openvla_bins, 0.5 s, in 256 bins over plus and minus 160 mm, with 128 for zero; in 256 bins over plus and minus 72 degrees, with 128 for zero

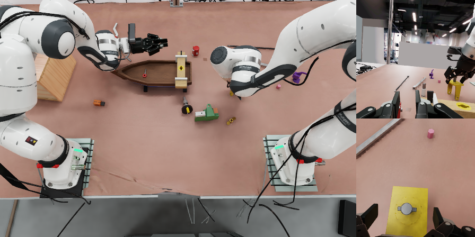R 310 -170 1087, 47 17 86, 33 88 -35, 87. L -65 -384 1090, 99 -11 0, 10 88 -47, 28. Camera 1027, 0 -37 -93

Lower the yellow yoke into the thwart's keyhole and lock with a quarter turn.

128 128 128 128 128 128 252 128 128 128 128 128 128 81
